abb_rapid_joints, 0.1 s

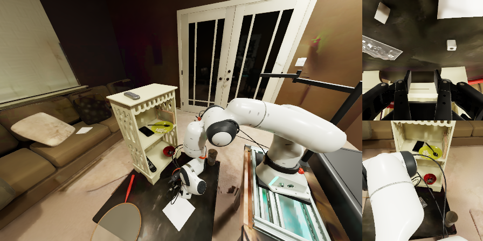R joints 22 76 -3 -98 -134 140 -6, 558 104 81, 67 -28 -68, 36 93 -3, 42. Camera 255 553 967, 40 -76 -51, -90 -44 -4
MoveAbsJ [21.7,75.6,-3.0,-97.7,-133.6,139.8,-6.3], vmax, fine, tool0;
g_MoveTo 42.5;

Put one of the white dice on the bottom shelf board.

MoveAbsJ [23.1,75.9,-2.4,-99.1,-135.4,136.6,-3.2], vmax, fine, tool0;
g_MoveTo 42.3;
